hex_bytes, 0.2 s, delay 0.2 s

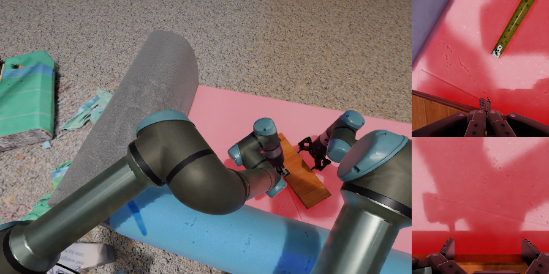R 453 981 406, -20 97 -11, 48 0 -88, 87. L 327 965 333, 39 88 -28, -41 44 80, 0. Camera 1024, 0 88 48, 100 0 0

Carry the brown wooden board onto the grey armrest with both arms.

7B17D680480F7FB84100C83C8407C682082D83AFFE
